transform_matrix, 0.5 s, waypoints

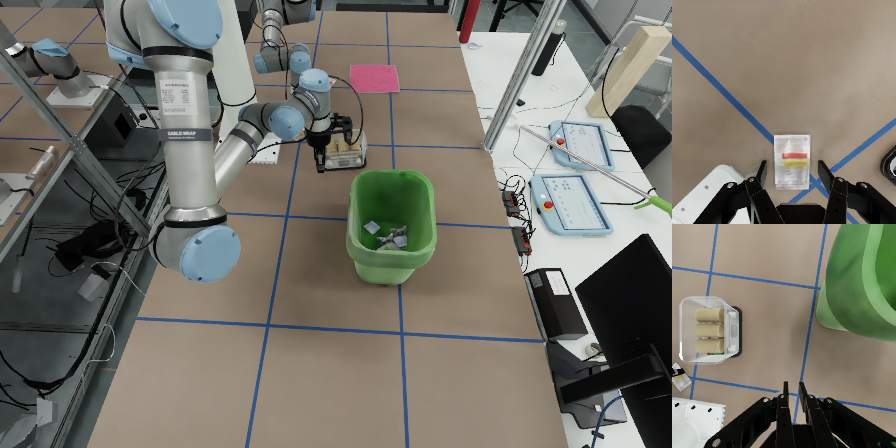R 327 -343 205, 0 0 -100, 14 -99 0, 20. L 202 54 16, -7 -7 -99, 73 -69 0, 78. Camera 425 -1125 1021, -4 57 -82, 100 5 -1
right matrix: 0.991 0.137 -0.001 0.327 0.137 -0.991 0.000 -0.343 -0.001 0.000 -1.000 0.205; gripper: 0.020
left matrix: 0.684 0.725 -0.075 0.202 0.722 -0.688 -0.074 0.054 -0.105 -0.003 -0.994 0.016; gripper: 0.078

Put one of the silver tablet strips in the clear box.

right matrix: 0.991 0.134 -0.003 0.327 0.134 -0.991 0.012 -0.344 -0.002 -0.012 -1.000 0.205
left matrix: 0.685 0.725 -0.074 0.202 0.721 -0.689 -0.077 0.054 -0.107 -0.001 -0.994 0.010; gripper: 0.054
